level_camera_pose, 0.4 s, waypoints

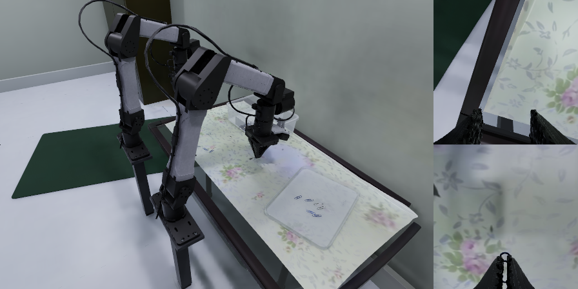R 141 548 686, -3 100 -2, 45 0 -89, 6. L -146 506 1057, 0 100 0, 78 0 -62, 36. Camera 631, 0 59 80, 100 0 0
R535637421497600498545500411006 L464626514500600500578500438036

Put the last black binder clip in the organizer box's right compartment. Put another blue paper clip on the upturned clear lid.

R562638388502600500509500400000 L464626514500600500578500438035
